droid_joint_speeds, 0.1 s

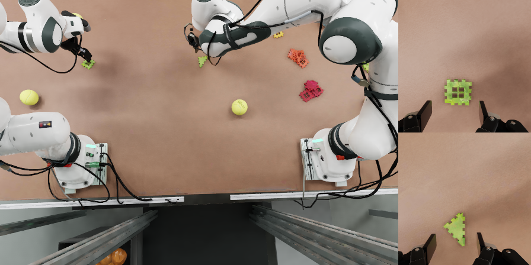R joints 39 38 13 -100 -12 137 91, 420 -10 58, 0 0 -100, -54 -84 0, 61. L joints 7 7 -7 -153 3 160 28, 420 528 60, 1 -1 -100, -51 -86 0, 69. Camera -168 23 1052, 22 -1 -97, -3 -100 0

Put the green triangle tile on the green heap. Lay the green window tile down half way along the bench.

[0.01, 0.14, -0.01, 0.04, -0.04, 0.11, 0.03, 0.30, -0.08, 0.22, 0.10, 0.04, 0.05, 0.17, -0.03, 0.22]
